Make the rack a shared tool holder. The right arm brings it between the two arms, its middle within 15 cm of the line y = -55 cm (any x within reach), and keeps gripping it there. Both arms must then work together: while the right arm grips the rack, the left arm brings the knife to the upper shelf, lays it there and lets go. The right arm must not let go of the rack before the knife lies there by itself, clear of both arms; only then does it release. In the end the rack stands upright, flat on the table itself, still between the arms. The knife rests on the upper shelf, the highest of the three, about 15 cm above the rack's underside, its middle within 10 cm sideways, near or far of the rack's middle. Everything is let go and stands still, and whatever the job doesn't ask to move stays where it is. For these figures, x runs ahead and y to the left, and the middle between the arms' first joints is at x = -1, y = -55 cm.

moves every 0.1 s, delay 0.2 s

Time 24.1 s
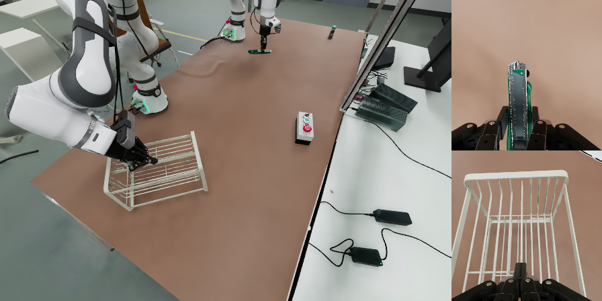C554 R439635339551585514527500404003e409526438 L565669601500600500500500400033e533521680

R523500526500498500497 L501487493500497500490
R523500526 L500487493
R522500527499498500497 L500488493500498500490
R522500527 L500488493500497500490
R523499527499499500497 L501488493
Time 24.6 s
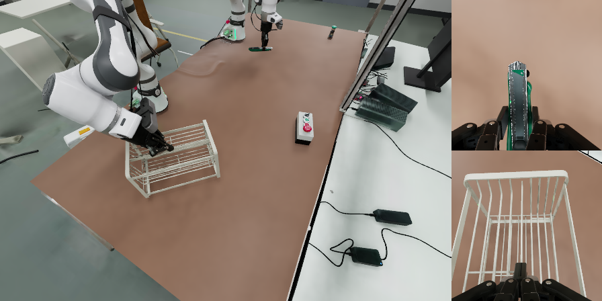C554 R450636353551585517531501405003e403522447 L565662597500600500504500400033e530521682

R522499526500498500497 L500488492500498500490
R523500526 L501487492500497500490
R523500526500498500497 L500488492
R523500526 L501488492500498500490
R523499527499498500497 L501489491500497500490
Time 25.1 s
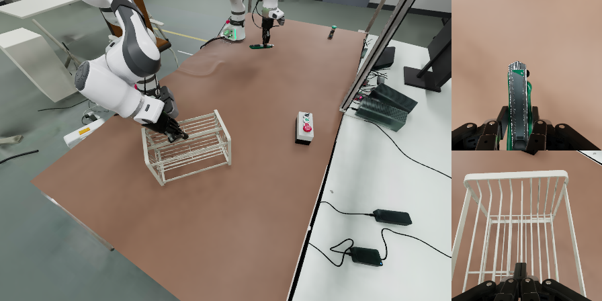C554 R462635367550585519534501406003e395519454 L566656593500600500508500400033e528520683

R523499526 L501489491
R523499526499499500497 L501489491500498500490
R523499526499498500497 L501489491500497500490
R523500526 L502489491
R523500526500499500497 L501489490500498500490
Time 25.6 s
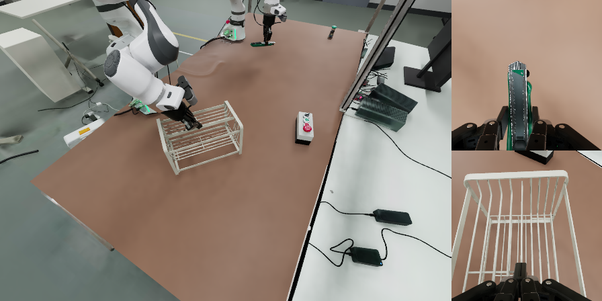C554 R474635381549585520537500407003e391519458 L567650589500600500512500401033e528520683

R523499526499499500497 L501490490500497500490
R523498527499498499497 L501491489
R524498526 L502491489501498500490
R523500526500499499497 L503491489501497500490
R524500525499498500497 L503491489
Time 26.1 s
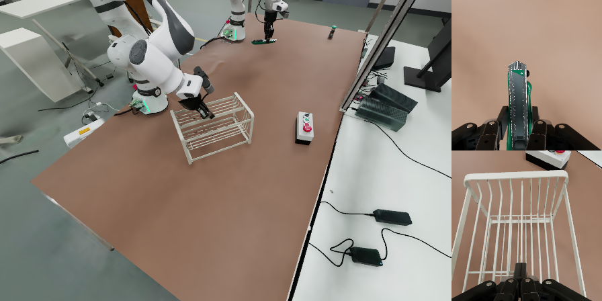C554 R486635395548585521540500408003e389518461 L567644584500600500516500401033e528520683

R524499526 L502492488500498500490
R524499526500499500497 L502492488500497500490
R523499526500498499497 L503492488
R523499526 L503492488500498500490
R524500524499499499497 L502493487500497500490
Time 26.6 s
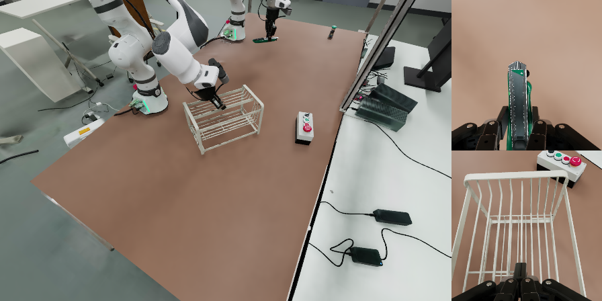C554 R498635409547585523543501410003e391518462 L568638578500600500520500402033e531521681

R524501526499498500497 L502493487501497500490
R524500525 L503493487501497500490
R525499525499499500497 L504493487
R525499525499499499497 L503494487500498499490
R524500525500498499497 L502494487500497499490
